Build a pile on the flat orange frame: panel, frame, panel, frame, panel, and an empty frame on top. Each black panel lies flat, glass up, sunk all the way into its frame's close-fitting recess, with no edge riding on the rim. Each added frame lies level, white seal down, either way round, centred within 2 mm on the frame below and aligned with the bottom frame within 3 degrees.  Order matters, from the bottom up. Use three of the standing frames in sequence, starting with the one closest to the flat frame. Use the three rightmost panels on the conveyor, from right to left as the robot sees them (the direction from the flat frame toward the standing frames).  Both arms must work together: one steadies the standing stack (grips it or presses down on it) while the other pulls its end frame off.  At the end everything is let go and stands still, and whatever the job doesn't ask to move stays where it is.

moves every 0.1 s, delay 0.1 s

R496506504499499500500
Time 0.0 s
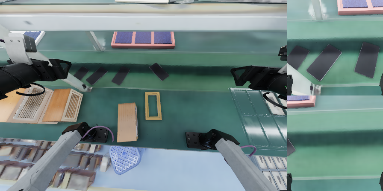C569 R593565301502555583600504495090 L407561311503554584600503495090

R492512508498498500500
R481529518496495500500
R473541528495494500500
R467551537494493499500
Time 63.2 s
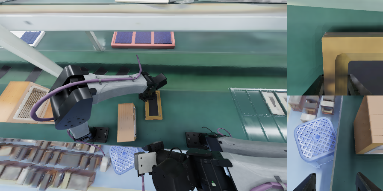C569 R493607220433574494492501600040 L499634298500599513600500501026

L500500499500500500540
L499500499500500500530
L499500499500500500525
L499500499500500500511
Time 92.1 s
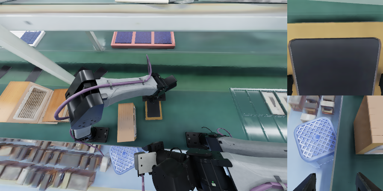C569 R493607220433574494492501600040 L510632296501599514600499501089

hold
L500499499
L500498499
L500494499
L500490499
L500473496
L500458493
L499445480
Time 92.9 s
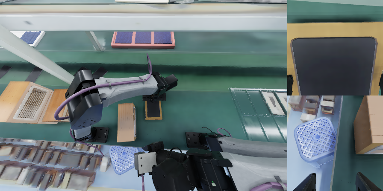C569 R493607220433574494492501600040 L510629296500599514600499501089

L497437467
L495440460
L495447461
L492462473
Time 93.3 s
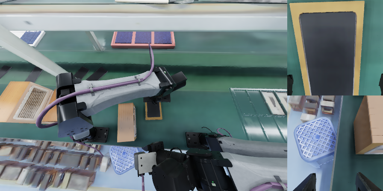C569 R493607220433574494492501600040 L512614288502599514600498498089

L490474482500497501500
L490483491500497501500
L493485495
L495486496
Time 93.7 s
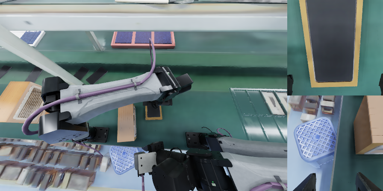C569 R493607220433574494492501600040 L511609283500599513600500499089

L497486497
L498486497
L498486497
L498487498
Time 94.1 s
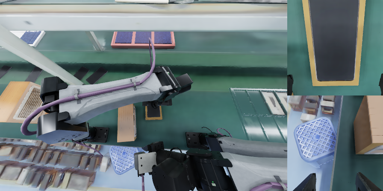C569 R493607220433574494492501600040 L510609283500599513600500500089

L499492499
L499497500
hold
hold
